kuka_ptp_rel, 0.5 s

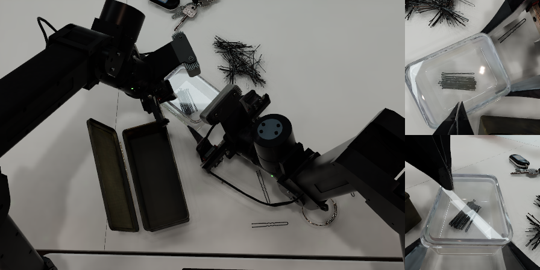R joints 46 117 39 59 -3 -3, 318 41 27, 60 71 -36, 77 -64 0, 78. L joints -21 104 71 -40 22 42, 339 106 61, 8 -46 -88, -91 -40 12, 0. Camera 4 -1 844, 32 6 -95, 3 -100 -5

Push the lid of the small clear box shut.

R: PTP_REL {A1 -0.10, A2 0.13, A3 -0.04, A4 0.25, A5 -0.19, A6 0.02}
R: GRIP(53.5)
L: PTP_REL {A1 0.33, A2 -0.22, A3 -0.14, A4 0.07, A5 0.41, A6 0.24}
